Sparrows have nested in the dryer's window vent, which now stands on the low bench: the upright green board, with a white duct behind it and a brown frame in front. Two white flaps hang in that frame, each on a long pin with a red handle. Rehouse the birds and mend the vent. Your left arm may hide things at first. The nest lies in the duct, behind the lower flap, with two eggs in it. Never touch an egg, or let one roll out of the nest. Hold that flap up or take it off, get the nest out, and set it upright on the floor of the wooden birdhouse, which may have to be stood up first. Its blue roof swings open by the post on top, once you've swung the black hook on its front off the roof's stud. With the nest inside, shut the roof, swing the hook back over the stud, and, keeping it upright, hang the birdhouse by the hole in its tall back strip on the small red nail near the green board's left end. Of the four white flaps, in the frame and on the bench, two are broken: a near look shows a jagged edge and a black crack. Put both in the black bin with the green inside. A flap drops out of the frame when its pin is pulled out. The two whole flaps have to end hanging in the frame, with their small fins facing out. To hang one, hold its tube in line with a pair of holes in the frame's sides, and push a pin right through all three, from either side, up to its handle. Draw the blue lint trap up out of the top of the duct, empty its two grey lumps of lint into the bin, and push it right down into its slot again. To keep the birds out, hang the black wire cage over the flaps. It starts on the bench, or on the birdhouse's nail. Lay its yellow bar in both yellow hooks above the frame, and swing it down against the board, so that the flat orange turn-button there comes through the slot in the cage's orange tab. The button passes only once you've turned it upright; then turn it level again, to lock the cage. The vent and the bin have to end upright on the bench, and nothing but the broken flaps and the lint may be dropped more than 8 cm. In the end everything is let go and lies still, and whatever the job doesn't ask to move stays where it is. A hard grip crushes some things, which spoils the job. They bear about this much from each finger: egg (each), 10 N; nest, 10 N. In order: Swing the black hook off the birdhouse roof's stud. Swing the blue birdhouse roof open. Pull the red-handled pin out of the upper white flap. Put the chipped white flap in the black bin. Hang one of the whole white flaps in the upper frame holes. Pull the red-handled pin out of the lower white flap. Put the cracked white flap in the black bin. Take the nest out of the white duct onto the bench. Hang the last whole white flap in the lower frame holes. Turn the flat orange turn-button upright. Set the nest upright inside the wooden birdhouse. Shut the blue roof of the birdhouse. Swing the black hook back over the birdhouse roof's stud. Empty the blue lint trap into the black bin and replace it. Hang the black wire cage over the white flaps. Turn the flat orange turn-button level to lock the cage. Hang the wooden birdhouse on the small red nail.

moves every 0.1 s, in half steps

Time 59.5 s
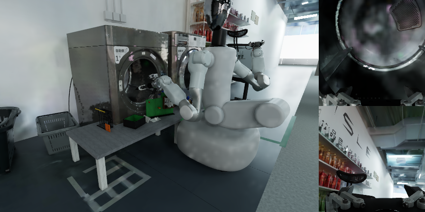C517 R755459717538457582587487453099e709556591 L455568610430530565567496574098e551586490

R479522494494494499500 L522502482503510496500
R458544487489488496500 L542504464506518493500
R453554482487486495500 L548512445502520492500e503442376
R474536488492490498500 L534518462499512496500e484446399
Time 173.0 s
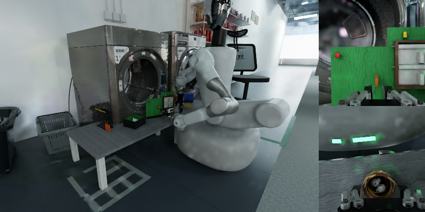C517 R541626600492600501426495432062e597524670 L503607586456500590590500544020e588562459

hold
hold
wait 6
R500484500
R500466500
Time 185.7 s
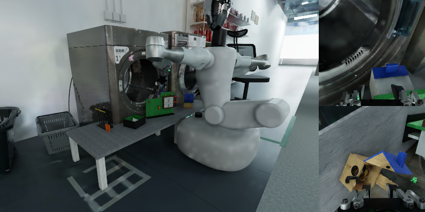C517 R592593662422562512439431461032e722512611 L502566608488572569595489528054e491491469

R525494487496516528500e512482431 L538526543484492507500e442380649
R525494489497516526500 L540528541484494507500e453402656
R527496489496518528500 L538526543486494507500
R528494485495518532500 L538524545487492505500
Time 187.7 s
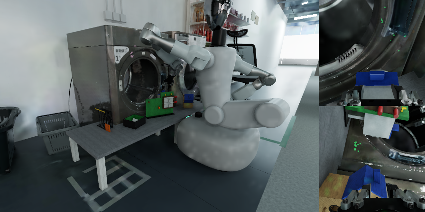C517 R585596644409495542496402480032e715541578 L512572623473579555590500544054e481469519

R490504498501502504500e480526467
R494502499e484518468
R501500506
R501498506
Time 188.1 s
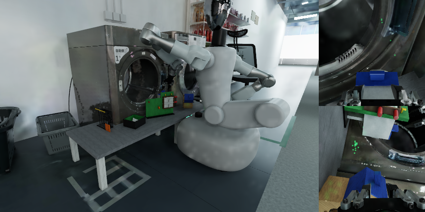C517 R584597643410493542498402480032e713545575 L512572623473579555590500544054e481469519

R499498504
R499498504
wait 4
R471500502
R442502502500496500500
R442496504
R456498507e473538484
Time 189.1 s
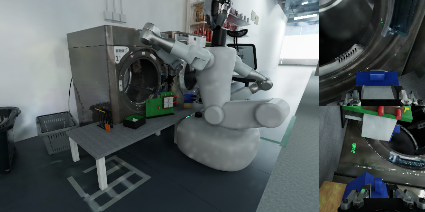C517 R575597645409493541498402479032e709551576 L512572623473579555590500544054e481469519

R470500506e473530472
R484496509
R493500505498502500477
R498500500500500500477
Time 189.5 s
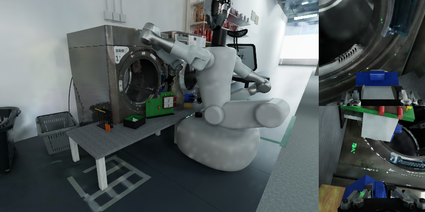C517 R572597646409493541498402480021e706555573 L512572623473579555590500544054e481469519

R498498498500500502484
R498498500500500502494
R498498500500500500494
R500498498500500500494
R500492508484500501490
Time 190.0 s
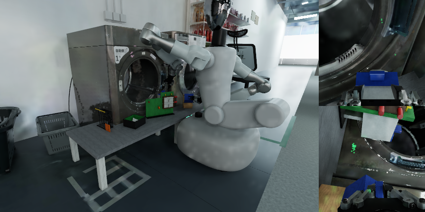C517 R571597646409494542499402482016e706555573 L512572623473579555590500544054e481469519

R500486518467500501490
R501484523463498501490e506488493
R501484523465498501490e505490495
R503488525465500501490
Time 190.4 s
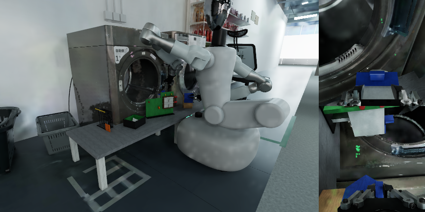C517 R572594651409504542500401510016e708553573 L512572623473579555590500544054e481469519

R503488527465500501490
R503490527465498501490
R503492527465498501490
R501496527465502501490
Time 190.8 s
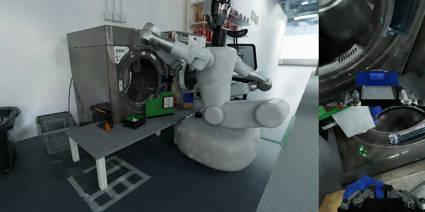C517 R572593657409514540502407538016e709552576 L512572623473579555590500544054e481469519

R496496528467506501490
R496498528469512502490
R495500525469516502490
R497500524469518504490
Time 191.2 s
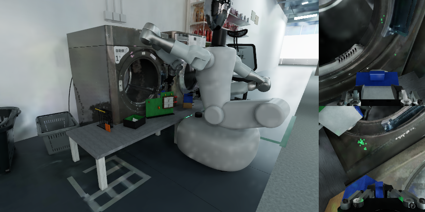C517 R572593662413523544509420559016e708554577 L512572623473579555590500544054e481469519

R499502524470520506490
R501504525472522508490
R499506522470520508490
R502508521470520508490e482520488
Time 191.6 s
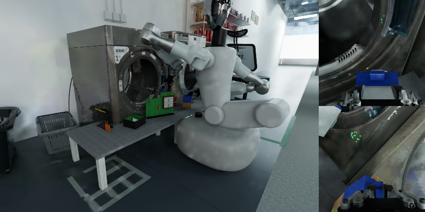C517 R572595667419529551523436573016e704558574 L512572623473579555590500544054e481469519

R504506519471520510490
R507510518471522512490
R507512518471522512490
R507514518472520515490e484514489
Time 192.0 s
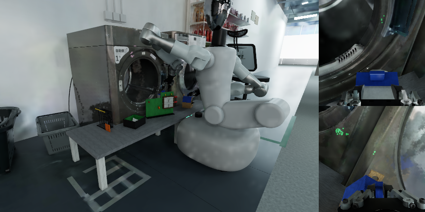C517 R573597671425534557540455580016e699562570 L512572623473579555590500544054e481469519

R509512516472520515490e489510496
R511518515474520515490
R511514515476522517490
R512518513476520517490e491506492
